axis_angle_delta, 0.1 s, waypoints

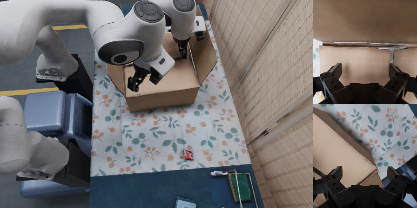R 430 -72 311, -8 8 -99, -68 -73 -1, 85. L 611 170 200, 11 27 -96, 7 -96 -26, 85. Camera 440 -503 971, 4 45 -89, 100 -8 0

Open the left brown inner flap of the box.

right position: 0.1 0.1 0.2; rotation: -0.12 -0.09 0.99 17.0
left position: -0.9 2.3 6.6; rotation: -0.52 0.85 -0.10 0.4
